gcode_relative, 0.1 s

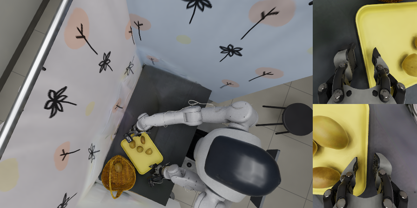R 517 116 17, 25 52 -82, 86 -50 -6, 32. L 284 302 22, 57 32 -76, 71 -66 25, 32. Camera 393 -28 1371, 4 -10 -99, -92 -40 0

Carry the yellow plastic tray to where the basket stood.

T1 G91 G1 X0.3 Y-0.4 Z-0.1 A0.0 B0.0 C0.0 S27.4
T2 G91 G1 X0.0 Y0.0 Z0.0 A0.0 B0.0 C0.0 S28.0
